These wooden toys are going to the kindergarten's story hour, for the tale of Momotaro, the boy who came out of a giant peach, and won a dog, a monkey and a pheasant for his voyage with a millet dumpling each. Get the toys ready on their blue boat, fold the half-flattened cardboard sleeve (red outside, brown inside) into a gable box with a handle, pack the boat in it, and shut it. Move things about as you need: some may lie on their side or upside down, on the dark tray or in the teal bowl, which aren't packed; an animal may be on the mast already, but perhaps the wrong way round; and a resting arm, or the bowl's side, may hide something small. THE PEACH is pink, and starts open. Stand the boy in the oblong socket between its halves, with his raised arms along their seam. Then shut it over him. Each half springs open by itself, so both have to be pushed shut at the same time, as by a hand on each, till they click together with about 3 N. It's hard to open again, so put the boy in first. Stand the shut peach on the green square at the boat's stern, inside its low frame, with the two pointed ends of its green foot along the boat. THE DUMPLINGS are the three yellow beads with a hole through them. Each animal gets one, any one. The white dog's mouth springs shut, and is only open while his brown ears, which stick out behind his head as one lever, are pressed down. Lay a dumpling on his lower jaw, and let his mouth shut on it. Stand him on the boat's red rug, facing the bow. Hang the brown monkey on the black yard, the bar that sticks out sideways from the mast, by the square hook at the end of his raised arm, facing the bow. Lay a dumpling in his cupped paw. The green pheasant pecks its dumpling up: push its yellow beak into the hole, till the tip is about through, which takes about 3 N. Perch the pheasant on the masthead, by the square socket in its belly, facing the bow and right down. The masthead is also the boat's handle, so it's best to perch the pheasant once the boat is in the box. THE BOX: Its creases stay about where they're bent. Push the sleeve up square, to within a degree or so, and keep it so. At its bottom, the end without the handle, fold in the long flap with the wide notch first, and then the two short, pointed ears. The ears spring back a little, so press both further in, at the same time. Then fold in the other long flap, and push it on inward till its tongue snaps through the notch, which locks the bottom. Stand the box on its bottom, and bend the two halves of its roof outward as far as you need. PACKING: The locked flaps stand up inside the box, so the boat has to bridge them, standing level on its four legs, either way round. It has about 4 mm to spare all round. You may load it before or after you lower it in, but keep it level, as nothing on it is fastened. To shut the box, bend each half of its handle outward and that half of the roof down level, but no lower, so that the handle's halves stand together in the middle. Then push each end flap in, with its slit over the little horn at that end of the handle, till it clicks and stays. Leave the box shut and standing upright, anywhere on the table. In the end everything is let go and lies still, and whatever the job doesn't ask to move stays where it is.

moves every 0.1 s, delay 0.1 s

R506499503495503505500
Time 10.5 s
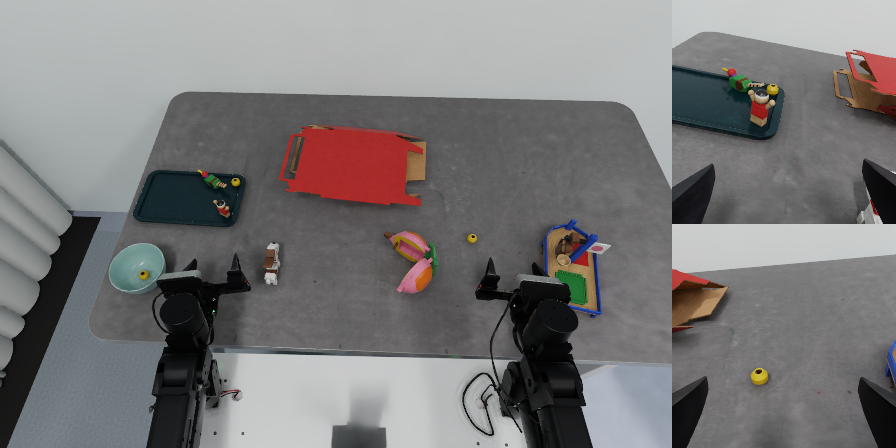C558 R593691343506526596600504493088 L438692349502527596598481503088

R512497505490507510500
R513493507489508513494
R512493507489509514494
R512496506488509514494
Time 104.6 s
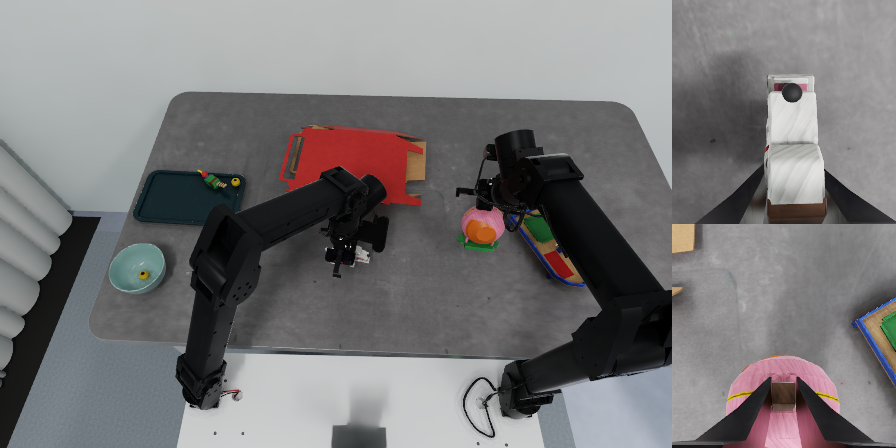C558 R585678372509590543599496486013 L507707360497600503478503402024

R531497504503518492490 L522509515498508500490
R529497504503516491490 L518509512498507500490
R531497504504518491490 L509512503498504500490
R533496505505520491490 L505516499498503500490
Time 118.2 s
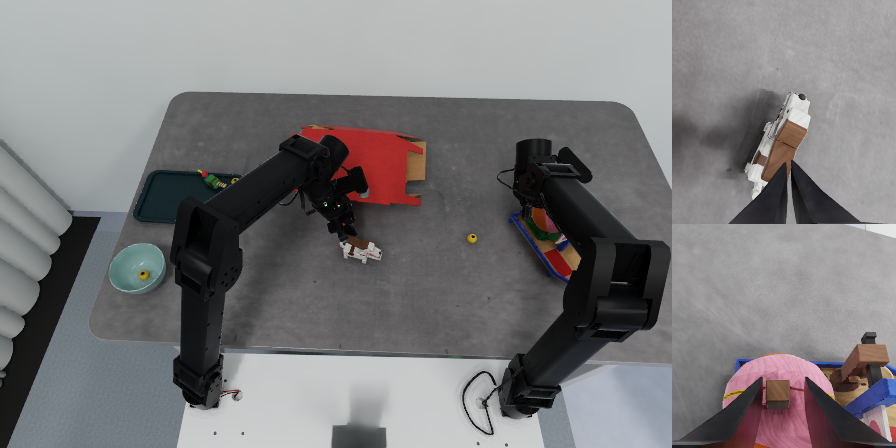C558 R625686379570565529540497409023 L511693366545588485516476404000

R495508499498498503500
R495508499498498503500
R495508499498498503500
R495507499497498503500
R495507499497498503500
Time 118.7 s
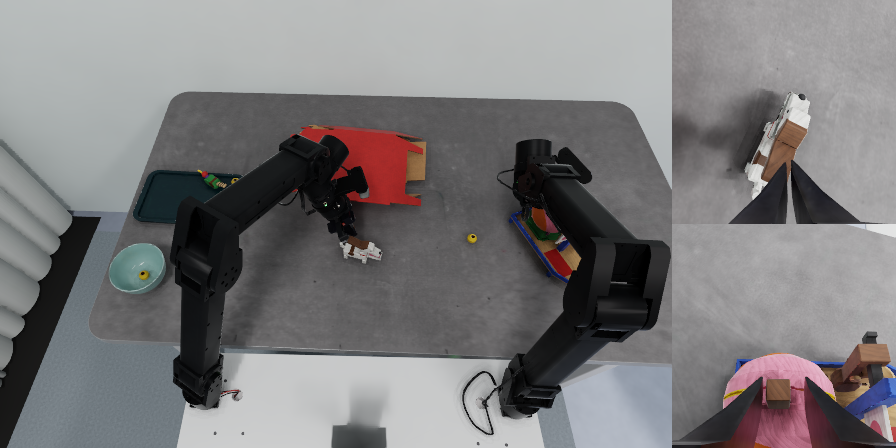C558 R625686379570565529541497409023 L511693366545588485516476404000

R496508498497498503500
R495509498497498503500
R495509498497498503500
R495509498497498503500
R495509498497498503500
R490498495498499502500
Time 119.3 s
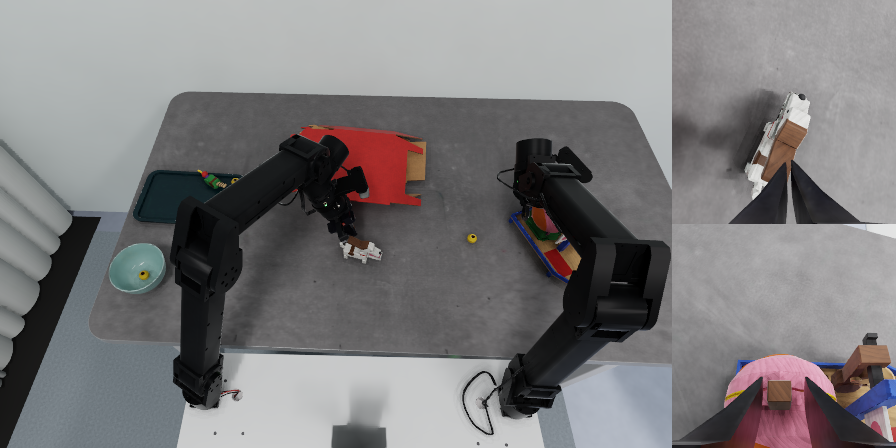C558 R625686379570565529541497409023 L511693366545588485516476404000

R485487493499501501500
R476480490499498502500
R472481486498495503500
R479489487498495503500
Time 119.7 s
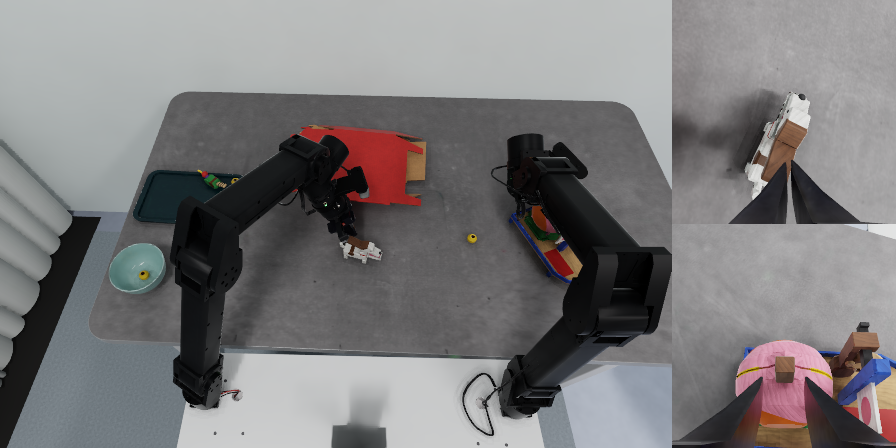C558 R617679377568566531544496410023 L511693366545588485516476404000

R481506490497490504505
R479520491496484506505
R475524494496479506505
R475522497498478506500
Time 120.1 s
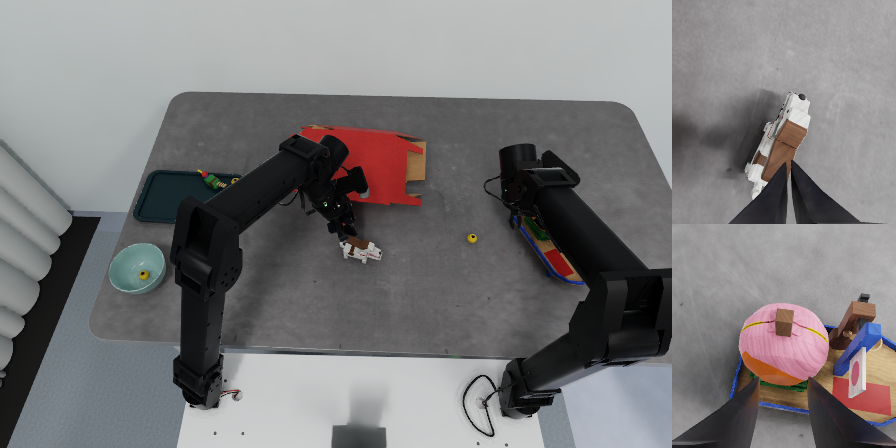C558 R610683372560571538558495419028 L511693366545588485516476404000

R474521498499477505505
R474520497500477504500
R474519497501477503505
R475518498501477502500
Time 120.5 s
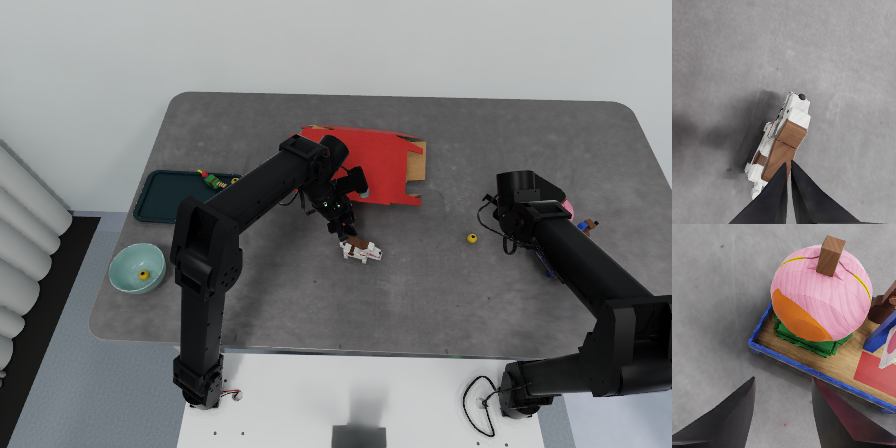C558 R603692369544573551578497437033 L511693366545588485516476404000

R475518498502477502500
R475517498503477501500
R474516498504477500505
R475515498504477500505
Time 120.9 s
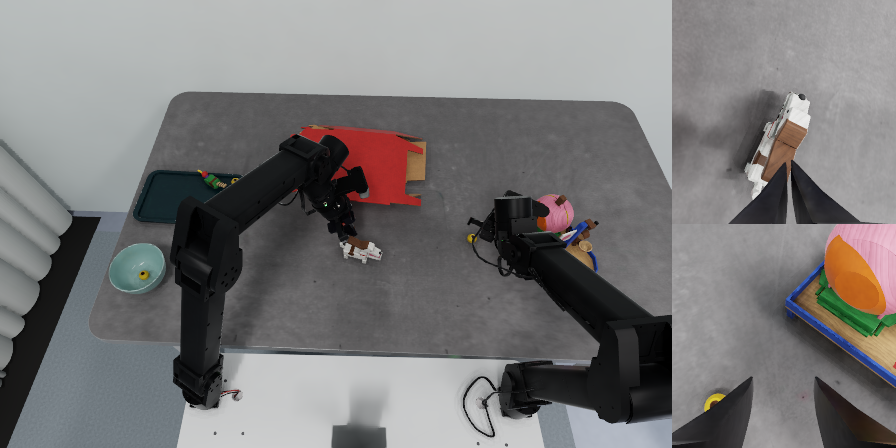C558 R596700366529573562592498460037 L511693366545588485516476404000

R483508501503484501500
R484506501504486501500
R484507500505486500500
R483509498504485500500
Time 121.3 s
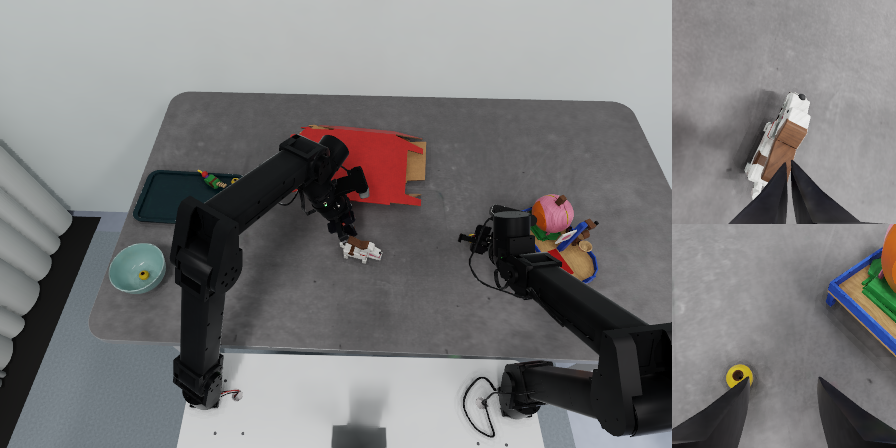C558 R591704364518571568597497477039 L511693366545588485516476404000

R487503501503490500500
R489501502503491501505
R490503501503492501505
R489504499503491501500
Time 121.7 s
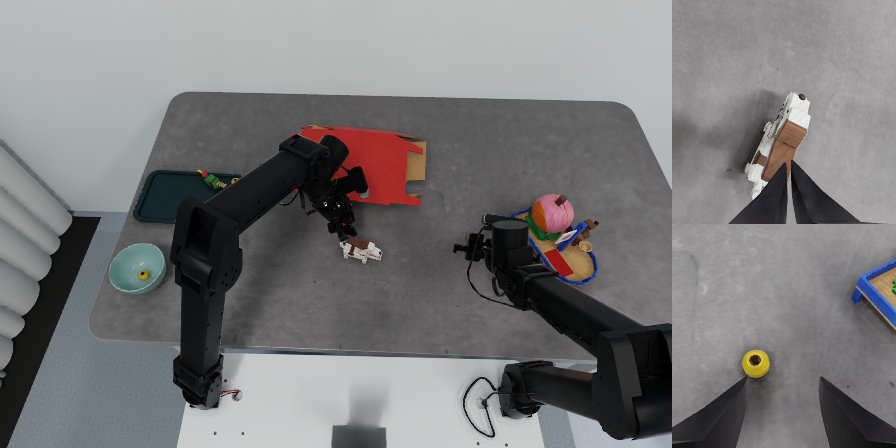C558 R588707364511569571599497487043 L511693366545588485516476404000

R490503500503492500500
R489503500503492500500
R489503501503492501500
R490502500502493501500
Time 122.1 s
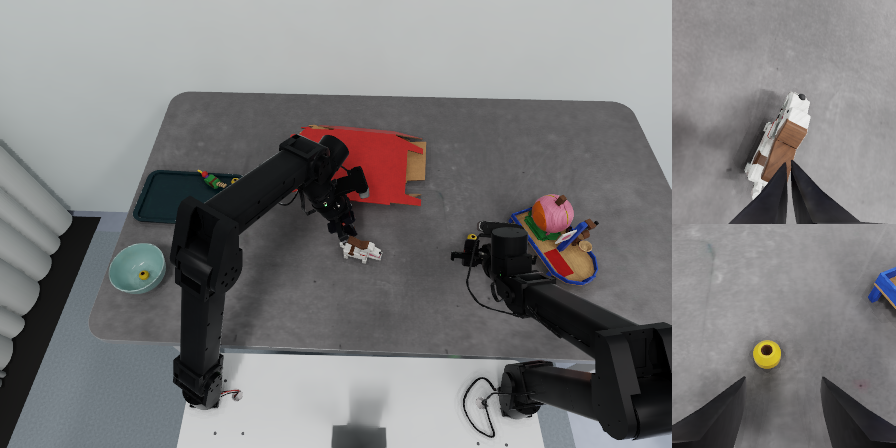C558 R587709363508567574600495494043 L511693366545588485516476404000

R493500501502495501500
R495499501501497502500
R495499501501497502500
R495499501501497502500
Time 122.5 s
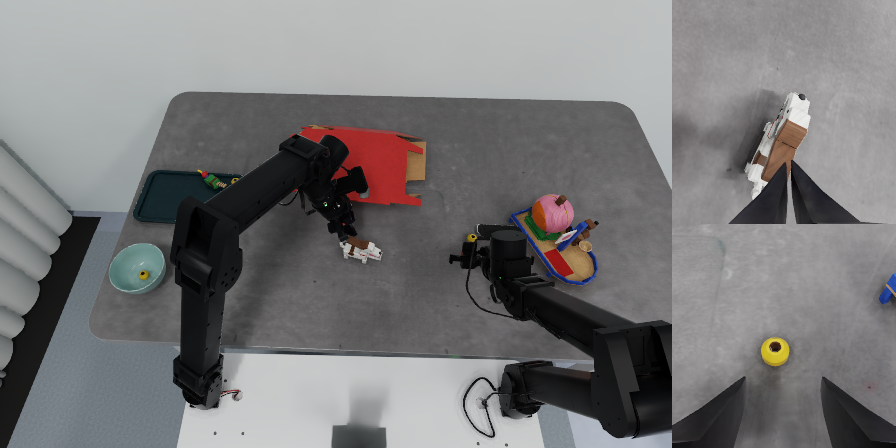C558 R586709363506567574600495497043 L511693366545588485516476404000

R496499501
R496499501
R496499501
R496499501
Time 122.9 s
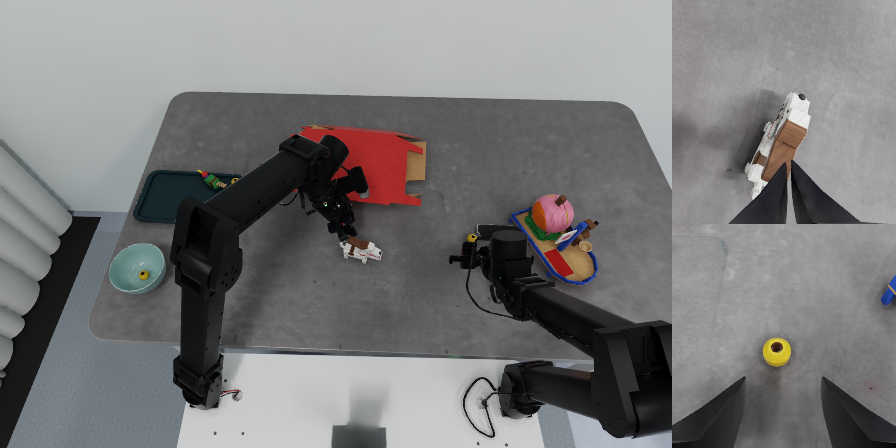C558 R586709363505566575600495497043 L511693366545588485516476404000

R496499501
R496499501
R497499501
R499500500
hold
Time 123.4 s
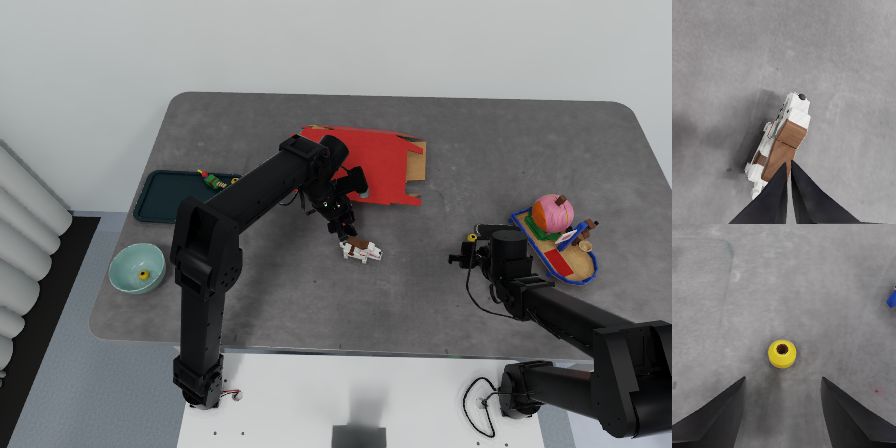C558 R585709363503566575600496499043 L511693366545588485516476404000

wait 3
R500509511500500500494
R501518522500501500494
R501517525501501500495
R500512523
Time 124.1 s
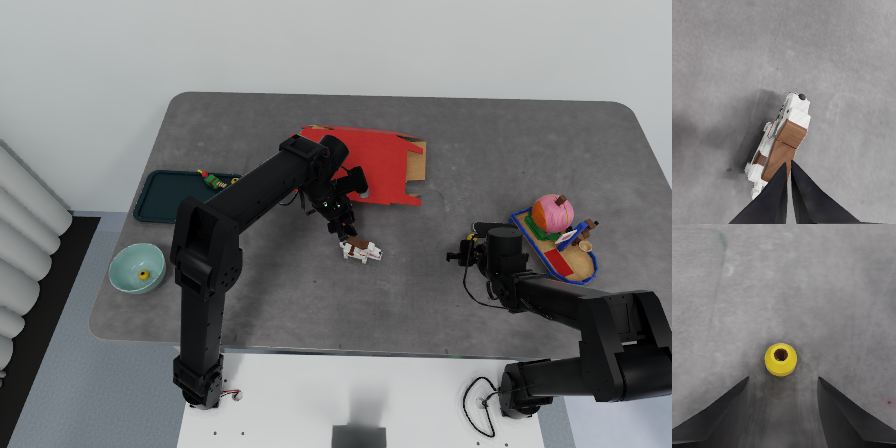C558 R586715369504567574600496498038 L511693366545588485516476404000

R500508517
R500506511
R500503505
R500501502
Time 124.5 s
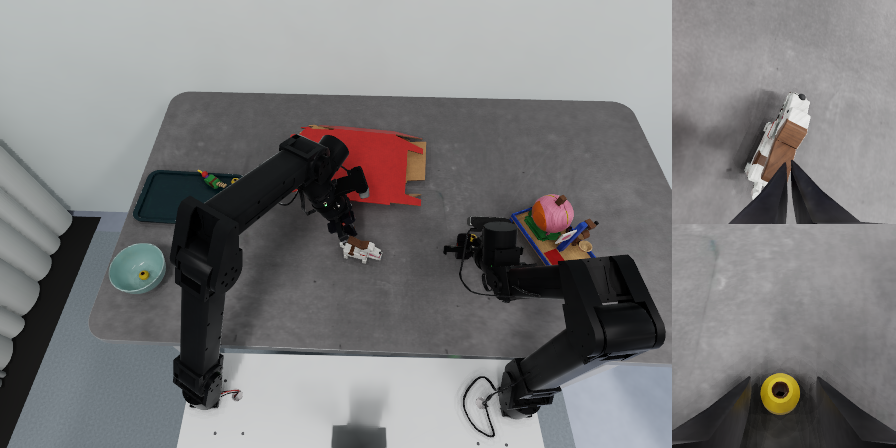C558 R586717374504566575600496498037 L511693366545588485516476404000

R500500500500500500473
R500501500500500500473
R500501500499500500485
R499501500499500500490
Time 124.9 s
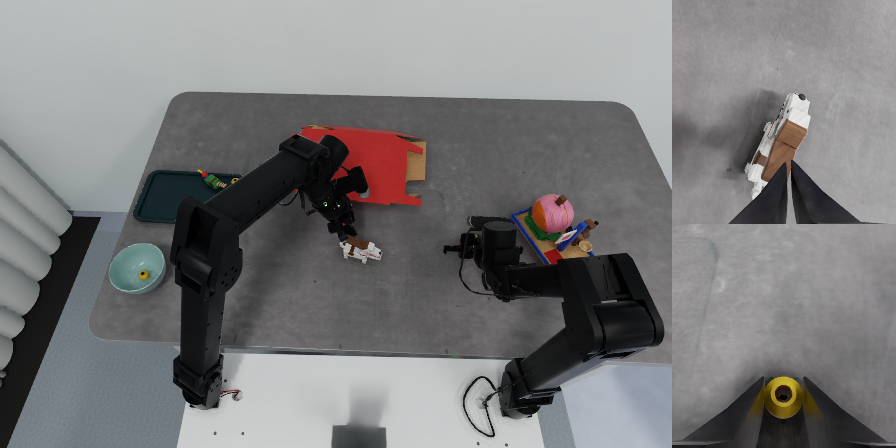C558 R586717374504566575600496498021 L511693366545588485516476404000

R500502499499500500490
R500502498499500500490
R500492498
R500482499
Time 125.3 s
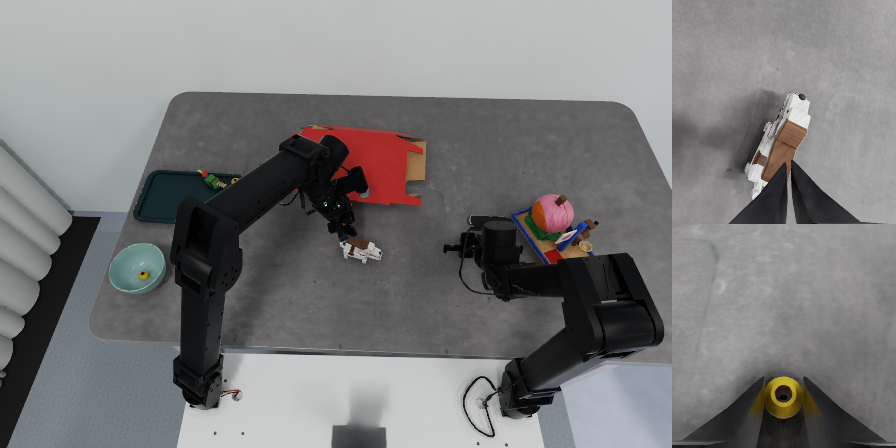C558 R586716374504566575600496498021 L511693366545588485516476404000

R500476499
R500478497
R500489496
R500499496
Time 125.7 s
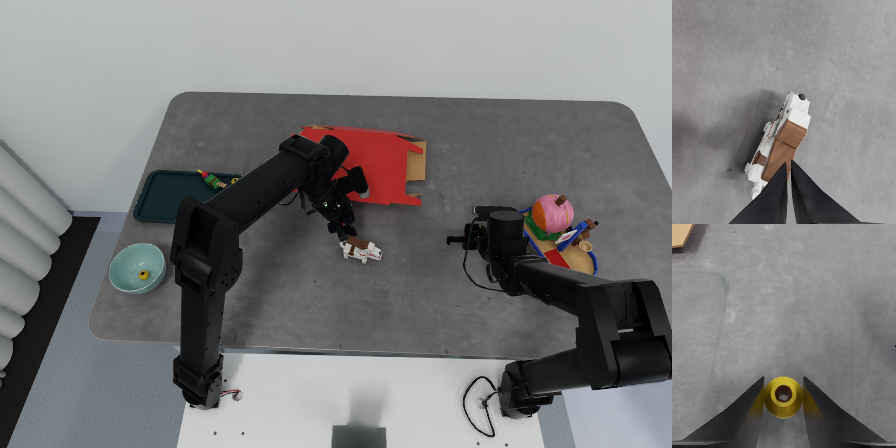C558 R586707375504565576600497498021 L511693366545588485516476404000

R500504497
R500502498
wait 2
R488500496498492499490
R477500492496484498490
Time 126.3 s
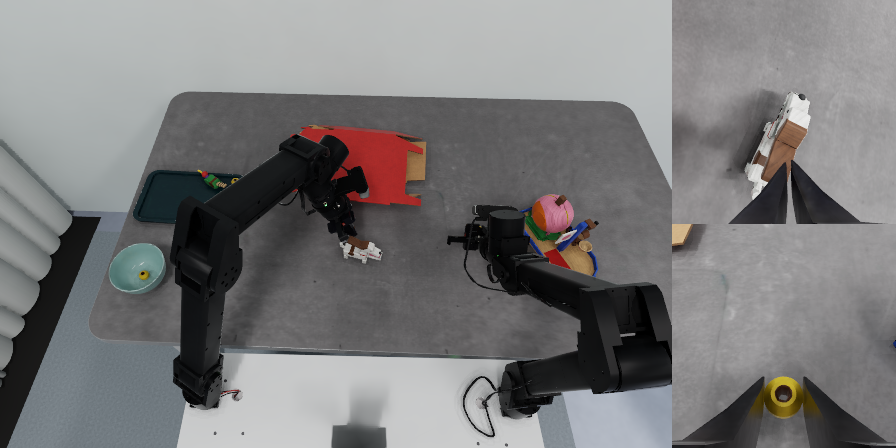C558 R585707374502566575600496500021 L511693366545588485516476404000

R471500490496479498490
R471500489496479498490
R471500489496479498490
R471500490497479498490
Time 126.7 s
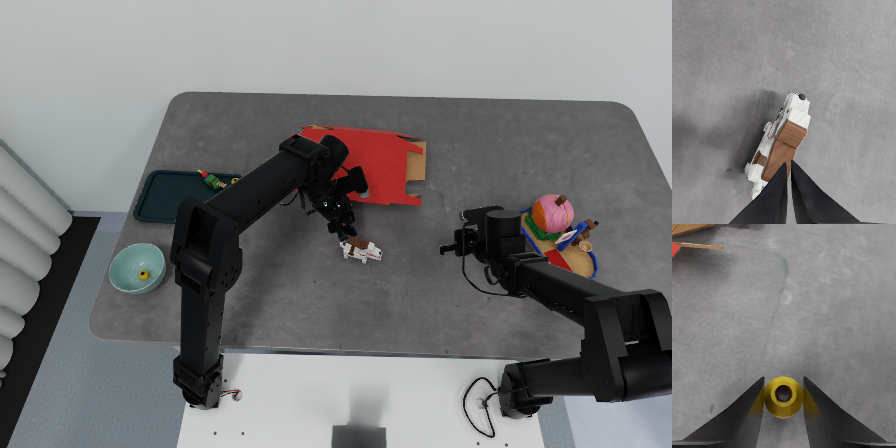C558 R575707371485570570596495526021 L511693366545588485516476404000

R472500489497479499490
R471500489498479499490
R471499488498479499490
R471500488498479499490
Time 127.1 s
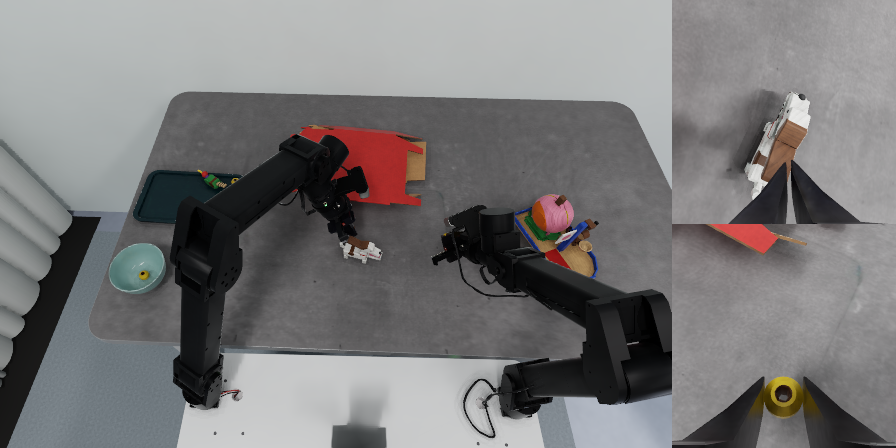C558 R565706368468572562586495550021 L511693366545588485516476404000

R471500488499479500490
R470501487499478501490
R470500487499478501490
R470500487499478501490
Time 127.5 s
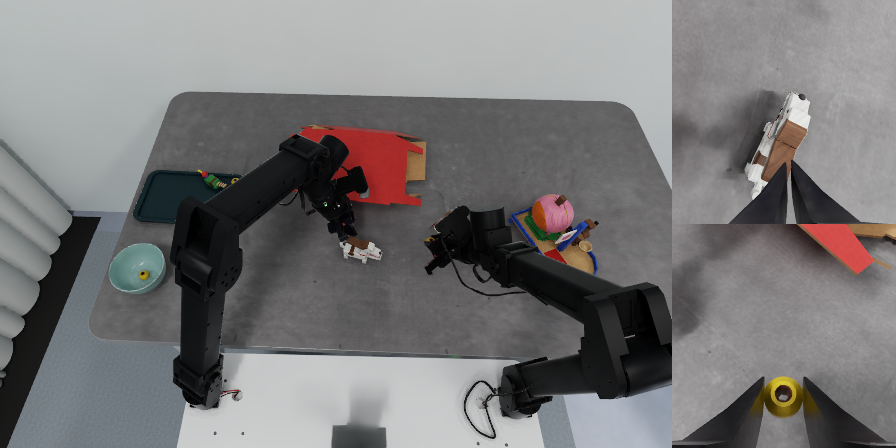C558 R555706365453572551570496571021 L511693366545588485516476404000

R470500487500478502490
R470500487500479502490
R472499487501480503490
R476499488501483503490
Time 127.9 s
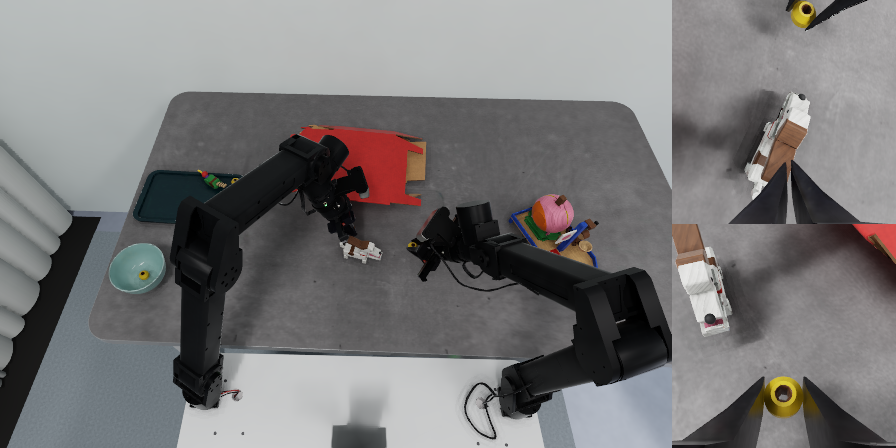C558 R545705362439570538550496587021 L511693366545588485516476404000

R481500490500486502490
R488500493499491501490
R490500493499493502490
R490501493499493502490
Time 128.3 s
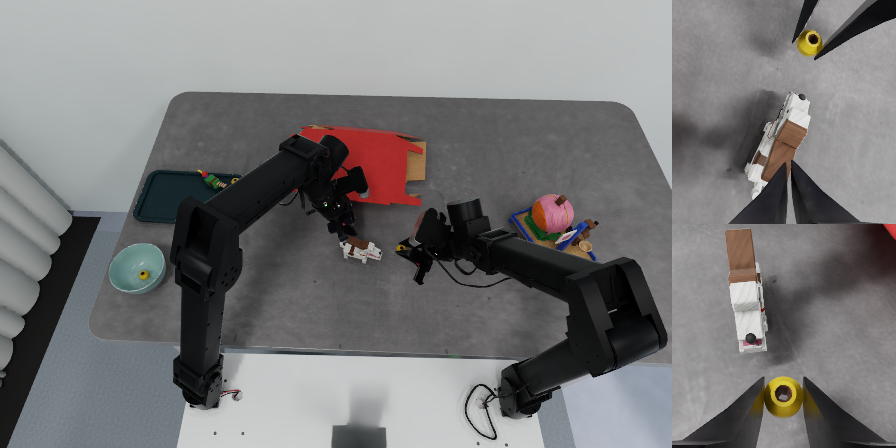C558 R540705361434568531539496592021 L511693366545588485516476404000

R489500494499492502490
R489500495500493502490
R490500493499493502490
R490500493499493502490
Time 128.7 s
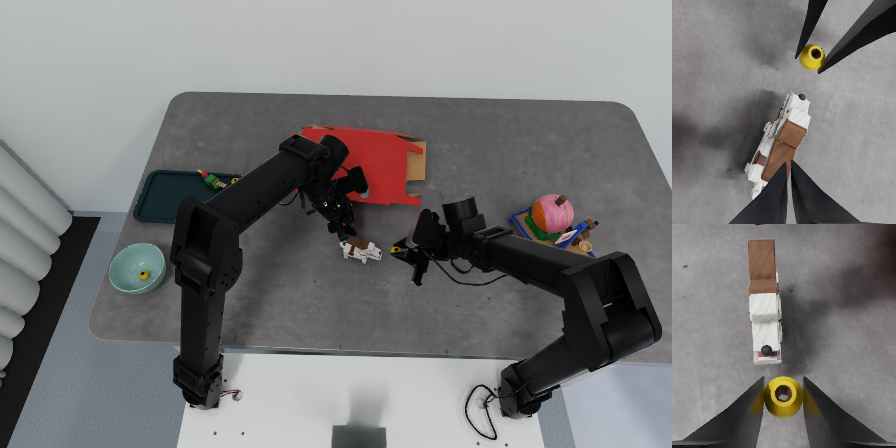C558 R537705360430567526531496595021 L511693366545588485516476404000

R491500494500494502490
R494501495499496501490
R497501497
R498500497
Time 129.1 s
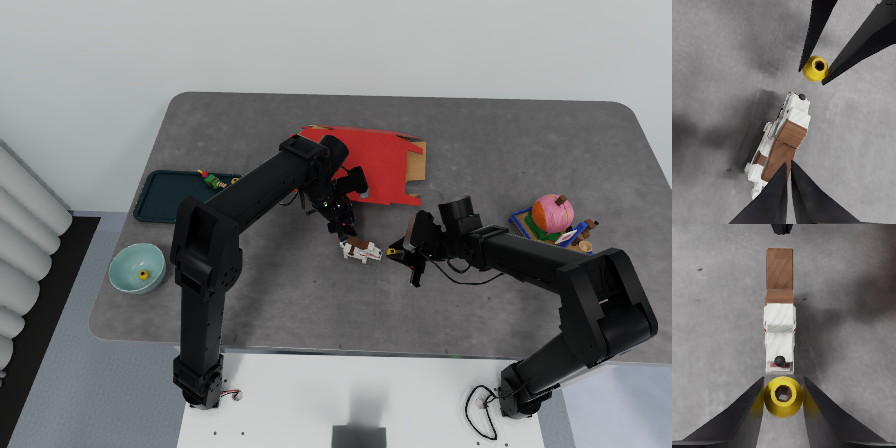C558 R535705359429566523527495596021 L511693366545588485516476404000

R498501497
R498501497
R498501497
R498501497
R498500497
R498500497
R498501496
R498501496
R499501496
R499501497
R498501497
R498501496 L498507501
R498500497 L497513501
R499500497 L495515502
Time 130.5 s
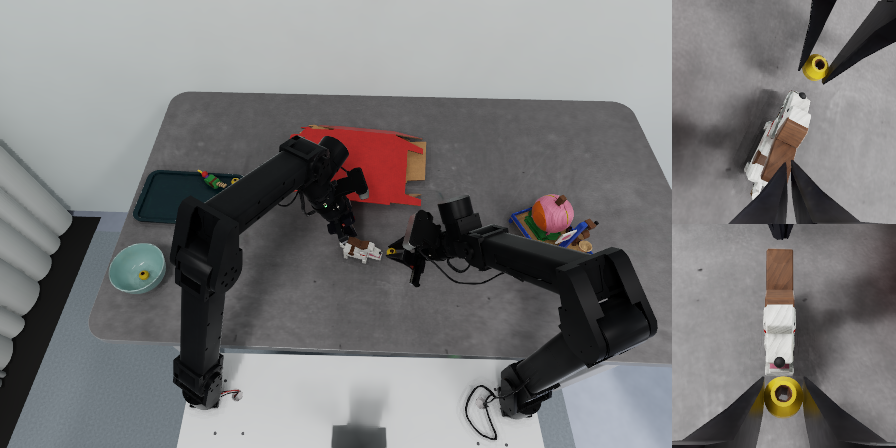C558 R535705359429566523527495596021 L511696365545588485517475405000

R499501497 L495514503
R498501497 L495513503
R498500497 L496512503
R498500497 L497512503
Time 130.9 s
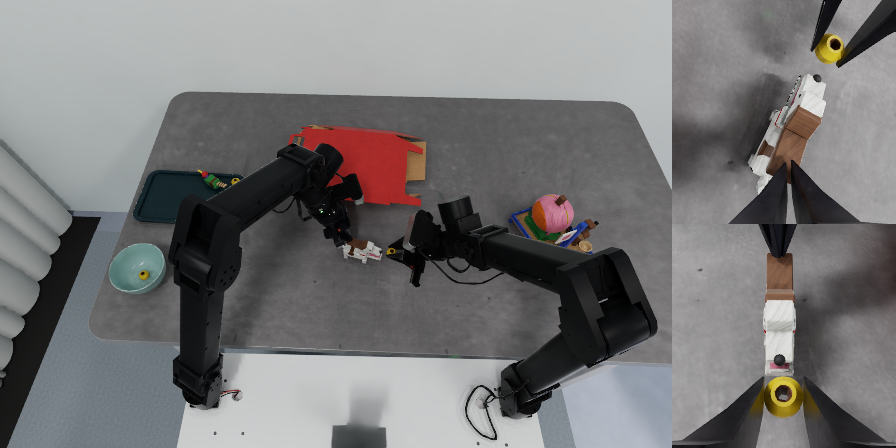C558 R535705359429566523527495596021 L509700366545588485517475405000

R499501497 L498513502
R499501497 L498513502
R498501496 L499513502
R498501496 L500511502
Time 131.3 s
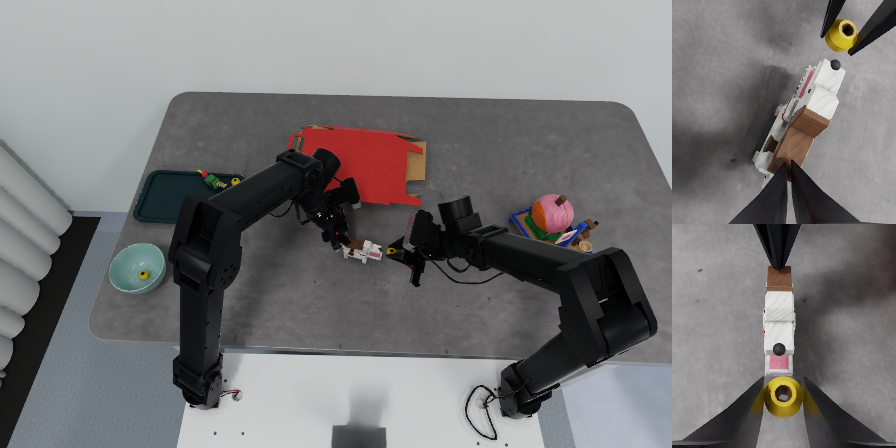C558 R535705360429566523527495596021 L508704366545588485517475405000

R499501497 L501510501
R499501497 L502510500
R498500497 L503510500
R498501497 L503508500
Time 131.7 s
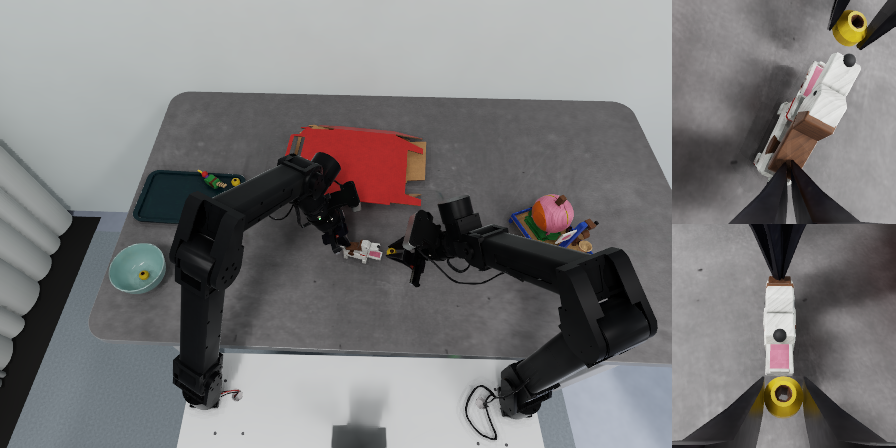C558 R535705359429566523527495596021 L508707366545588485517475405000

R499501497 L502505500
R498500497 L501504501
R498501497 L501504501
R499501497 L501504500
R499500497 L501504500
R498501497 L501504501
R498501496 L501504501
R498501497 L501504500
R499501497 L501504501
R499500497 L501504501
R498501497 L501504501
R498501497 L501504500
R498500497 L501504500
R491501499 L501504501
R485503500498498501490 L501504501
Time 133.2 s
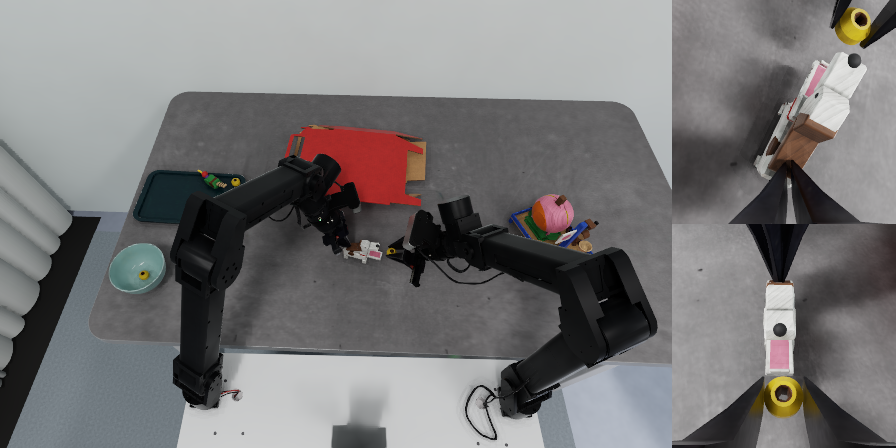C558 R534705359428566523526495596021 L508707366546588485517475405000

R482504502 L501504501
R483504504499499501490 L501504501
R485503504 L501504500
R487503503 L501503501
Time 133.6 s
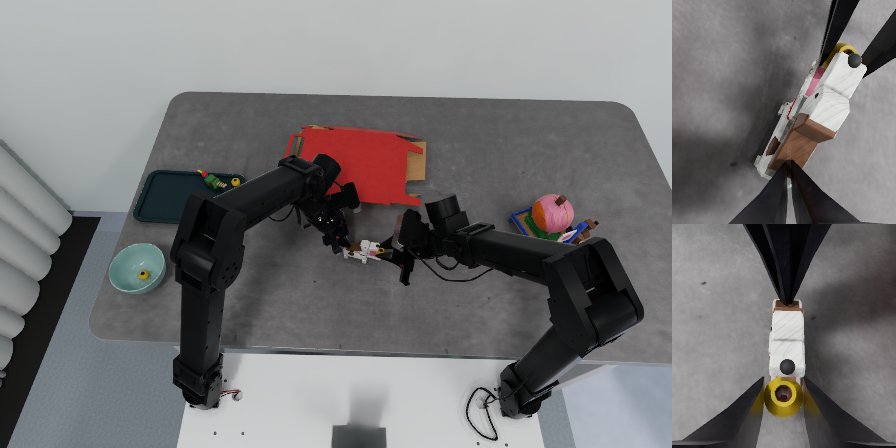C558 R528706361427565520524496597021 L508707366546588485517475405000

R491505502 L501504501
R495507501 L501503501
R498505500 L501503500
R499503500 L501504501
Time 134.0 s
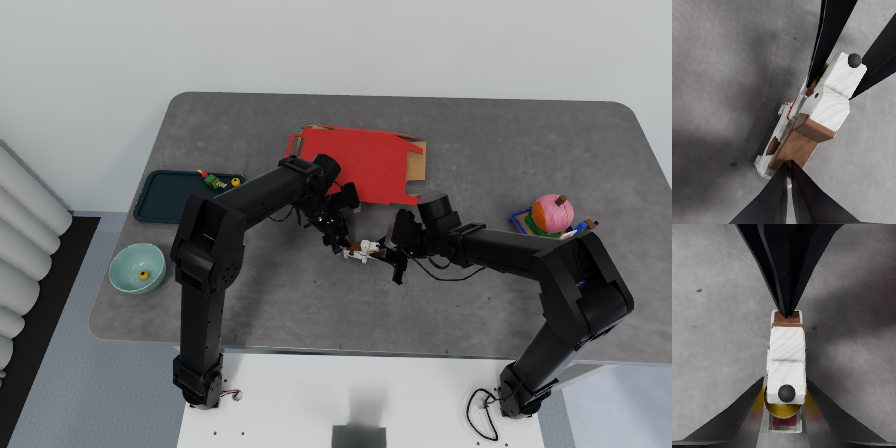C558 R526708361427565521524496597021 L508707366546588485517475405000

R499502499 L499498501
R499502499 L497493501
R499502499 L498489499
R499502499 L500485498
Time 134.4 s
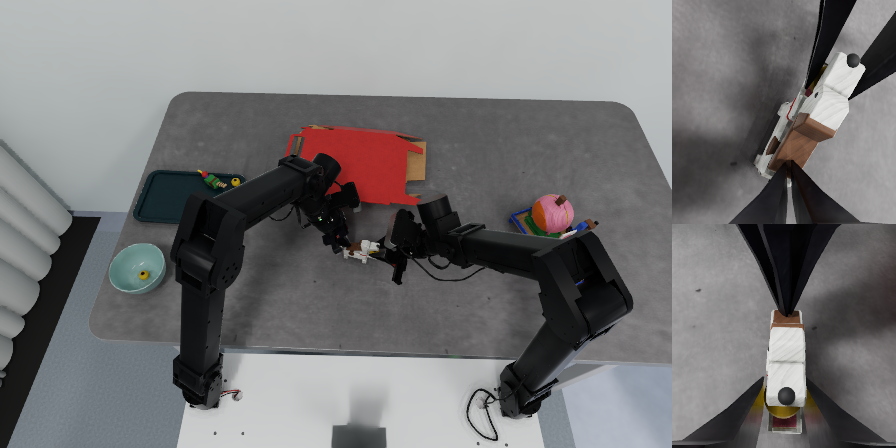C558 R526708361427565521524496597021 L508706366545588485517475405000

R499502499 L502483498
R499502499 L503484497
R499501499499499500514 L504484497
R499500499499499500514 L505483497
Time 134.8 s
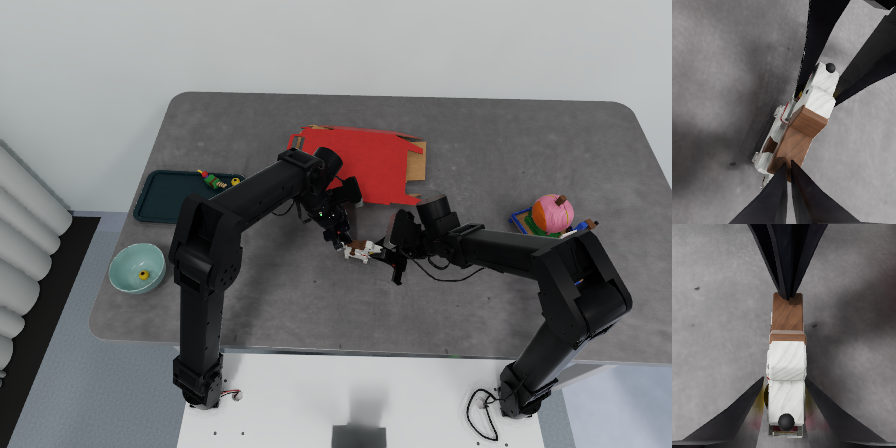C558 R526708362427566521525496597024 L510701366545588485516475404000

R500500499499499500510 L502479498
R500501498 L499475499
R508498496 L498482499
R514495495 L498491498
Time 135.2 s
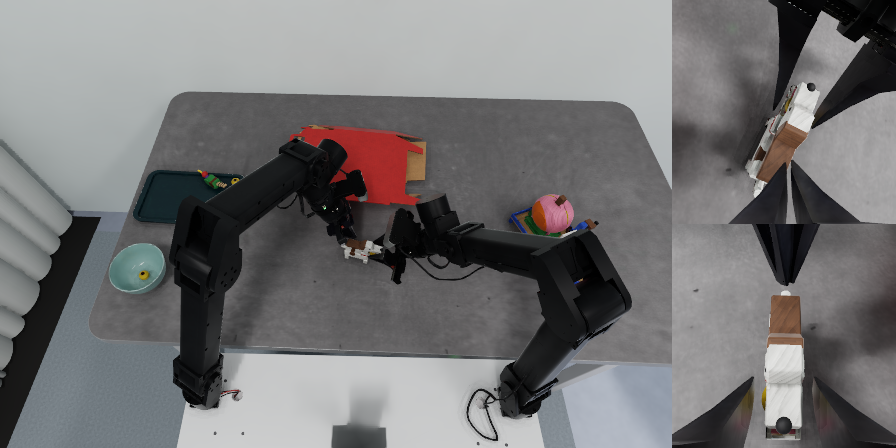C558 R526708362428566520524497597033 L511694366546588485516476404000

R515495496 L498497498
R512496496 L498497499
R511498494 L498497499
R509498495 L498497499
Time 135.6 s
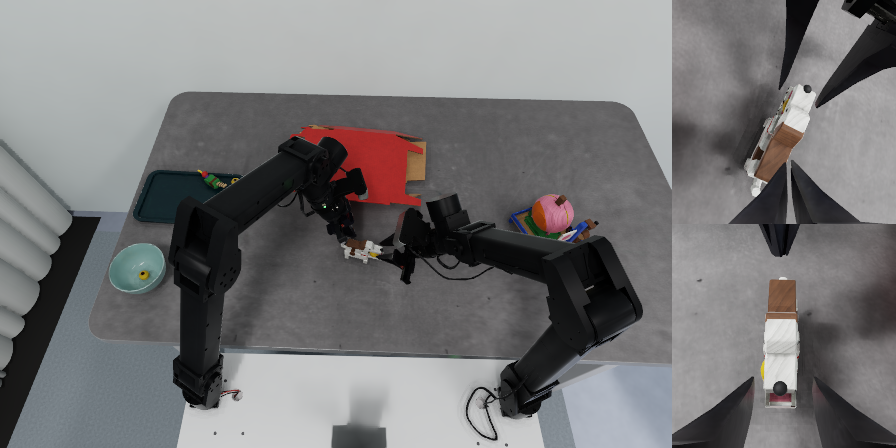C558 R531706361428566521525497597033 L511694365545588485516475404000

R508498496 L498497499
R508498496 L498497499
R508498495 L498498500
R508498495 L499499501
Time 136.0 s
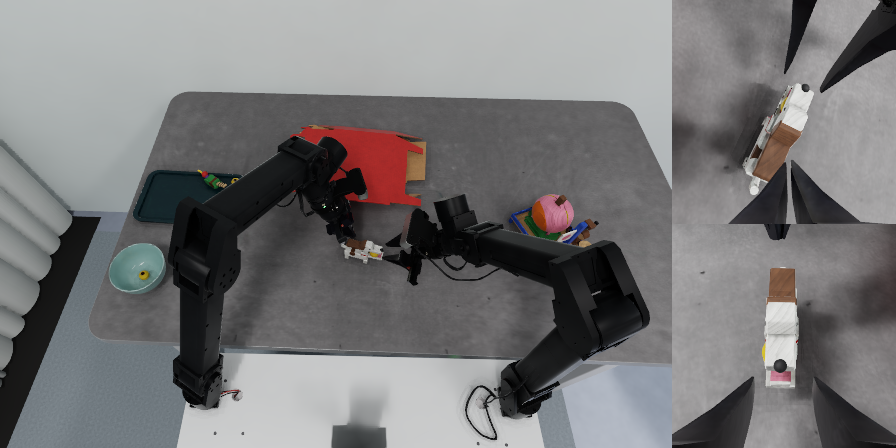C558 R534706360428566520525497597033 L511694365545588485516475404000

R505499496
R502499497
R500499497
R500499498
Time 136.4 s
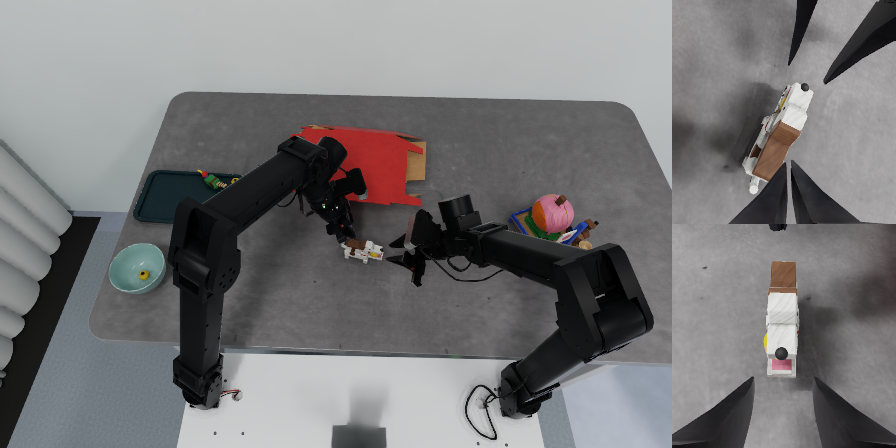C558 R535706359428566520525497597033 L511693365545588485516475404000

R500499498
R500499498
R500499498
R500499498
R501499498
R501499498
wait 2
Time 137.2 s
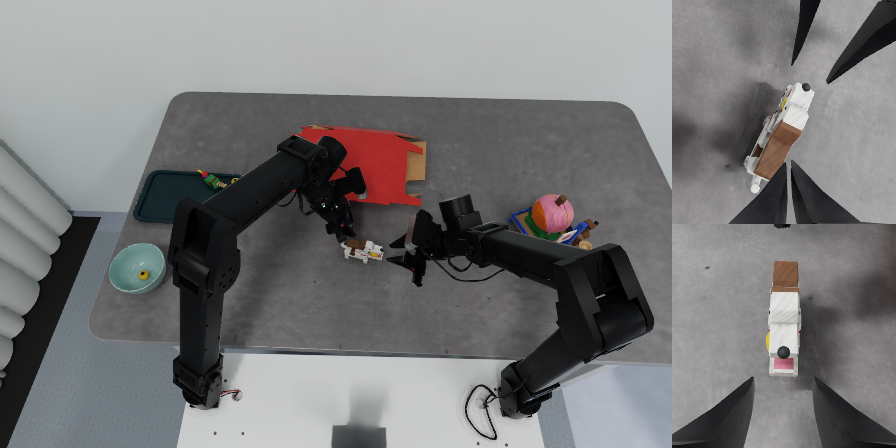C558 R535705359427566519524498597033 L510693365545588485516476404000

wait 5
R496489500499501497506 L488482500499497501514
R493478500498500494506 L476464501499493502506
R482489504498501490514 L469468498499489503506
R474510505496502487511 L469482494498487504500
R473521505495502486506 L472495492497487505500
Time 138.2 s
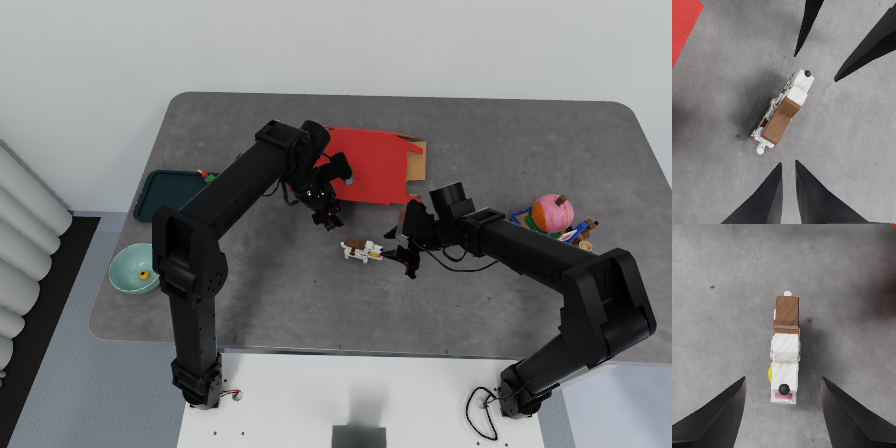C558 R528701360433572517522497598048 L501682365544589490528476407007

R486513505497503491500 L469495493498485505508
R497506503499503496500 L466492494498483505507
R502503503500502498500 L474494496499486503500
R501502502 L473495495499486503507
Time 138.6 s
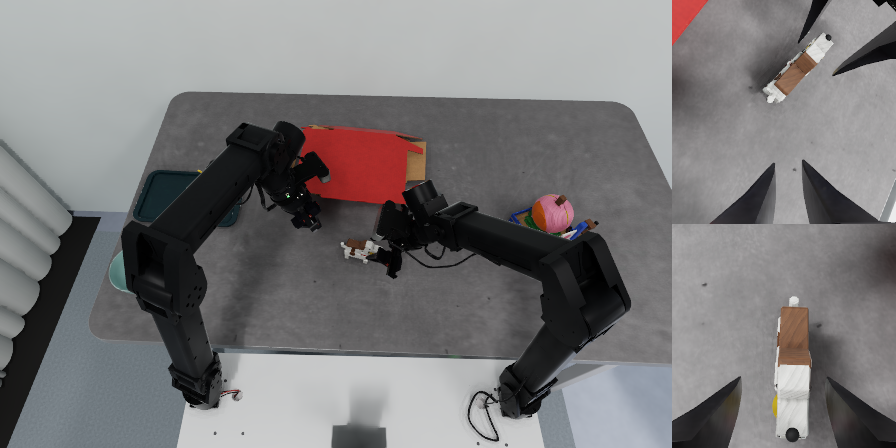C558 R524703361438577516523498597048 L489680364540592496548476416013

R501503502 L469494494498484504507
R501503502 L474493497499487504505
R501502502 L473494495498487504508
R501502502 L469494493498484504507
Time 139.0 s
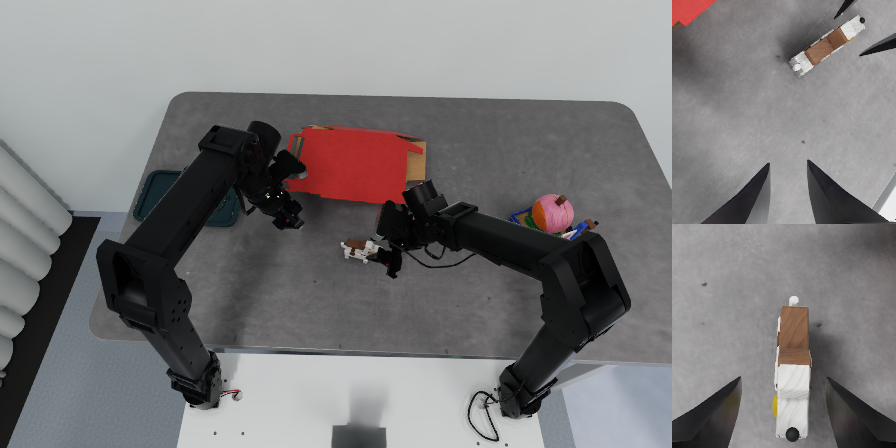C558 R524703361438577516523498597048 L479678362536593501562477425023

R501503502 L473494494499487503500
R501503502 L473494495499487503507
R501502502 L469494494498484503507
R501502502 L474495494499487503500
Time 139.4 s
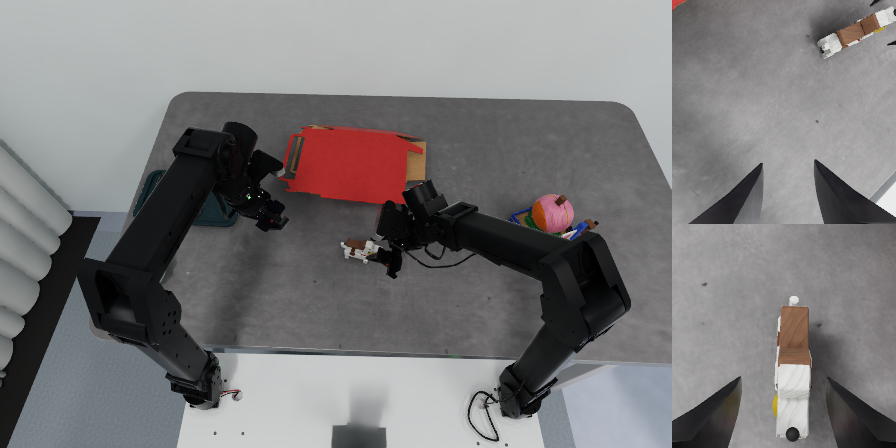C558 R524703361438577516523498597048 L467675360531595507577479440031

R501502502 L474496494499486503500
R501503502 L468497494498484503500
R501502502 L473497495499487503500
R500502501 L474501494499487503507
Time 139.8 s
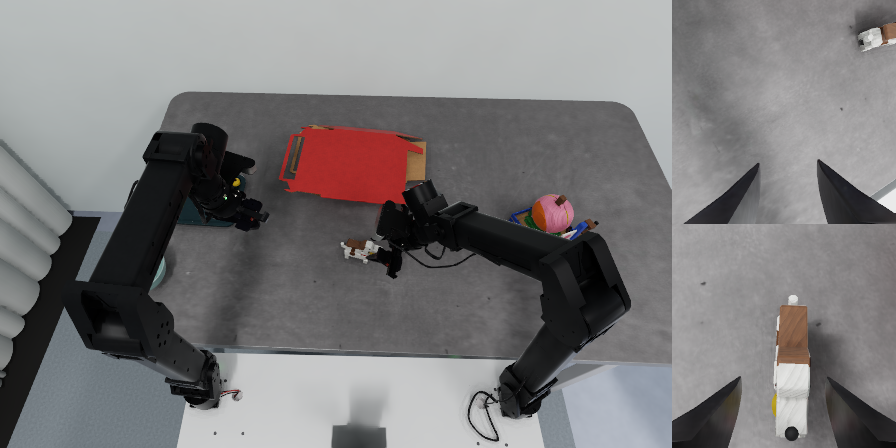C558 R525703361439577516523498597048 L456673359526596511588481456032

R500502501 L469504493498484503507
R500502502 L474503495499487503500
R501502502 L475506495499487503500
R500501501 L470509495499485503500
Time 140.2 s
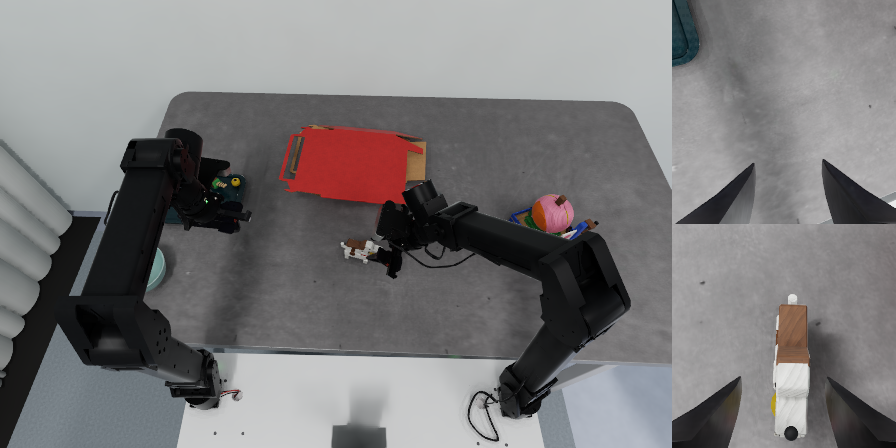C558 R525704361439578516523498597048 L446674357521597513594483471038

L474507497500487503500
L475510497500488503505
R501501502 L471514496500485503505
R501501502 L473513497500487504500
